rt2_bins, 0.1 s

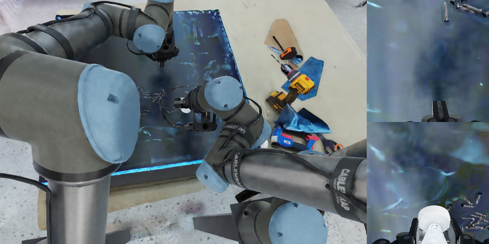R 427 -139 60, 39 13 -91, 3 99 15, 38. L 643 -76 30, -1 0 -100, -5 100 0, 3. Camera 72 -6 745, 39 -15 -91, -16 -98 9

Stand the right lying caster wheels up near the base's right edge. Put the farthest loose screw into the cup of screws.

0 144 119 127 143 140 113 191 129 129 138 128 128 132 255
